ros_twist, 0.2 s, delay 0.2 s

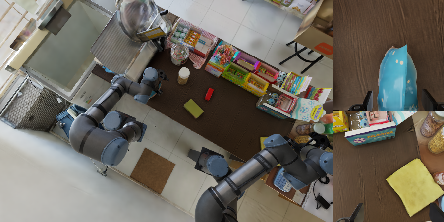R 251 -619 333, 25 -8 -96, -29 -96 0, 87. L 307 207 72, 0 0 -100, -32 -95 0, 68. Camera 12 -10 1330, 15 6 -99, 39 -92 0

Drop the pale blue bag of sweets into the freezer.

right_twist: {linear: {x: 0.000, y: 0.000, z: 0.000}, angular: {x: 0.00, y: 0.00, z: 0.00}}
right_gripper: {position: 0.088}
left_twist: {linear: {x: 0.000, y: 0.000, z: -0.003}, angular: {x: 0.00, y: 0.00, z: 0.00}}
left_gripper: {position: 0.028}
